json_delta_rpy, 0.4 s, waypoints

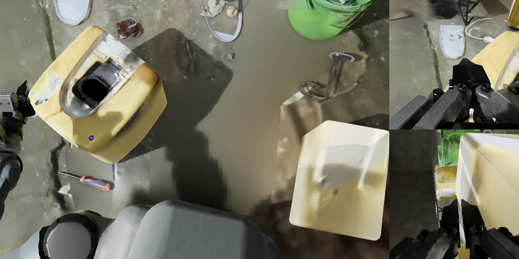R 211 -538 358, 91 36 -21, -17 -13 -98, 5. L 337 568 433, 88 24 -42, 26 -97 0, 0. Camera 104 17 1443, 20 5 -98, 23 -97 0

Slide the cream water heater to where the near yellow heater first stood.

{"right": {"position": {"x": -25.4, "y": -47.5, "z": -16.1}, "rotation": {"roll": 0.1, "pitch": 0.4, "yaw": -0.2}, "grip": 0.03}, "left": {"position": {"x": -0.1, "y": -0.3, "z": -0.1}, "rotation": {"roll": -0.1, "pitch": 0.1, "yaw": 0.0}}}
